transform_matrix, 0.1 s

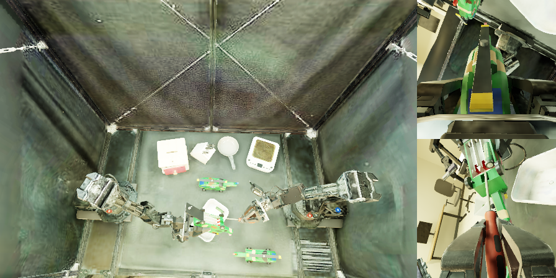R -85 -146 178, -42 89 -19, 52 7 -85, 13. L -104 1 179, -2 -100 -10, 90 3 -44, 52. Camera -216 -3 1244, 43 1 -90, 3 -100 0
right matrix: 0.745 0.519 -0.418 -0.085 0.453 0.065 0.889 -0.146 0.489 -0.852 -0.187 0.178; gripper: 0.013
left matrix: -0.440 0.898 -0.018 -0.104 0.094 0.026 -0.995 0.001 -0.893 -0.439 -0.096 0.179; gripper: 0.052

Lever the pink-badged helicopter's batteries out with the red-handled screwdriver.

right matrix: 0.720 0.534 -0.444 -0.075 0.515 0.018 0.857 -0.173 0.465 -0.845 -0.262 0.182; gripper: 0.000
left matrix: -0.438 0.899 -0.020 -0.104 0.093 0.024 -0.995 0.001 -0.894 -0.438 -0.094 0.179; gripper: 0.011
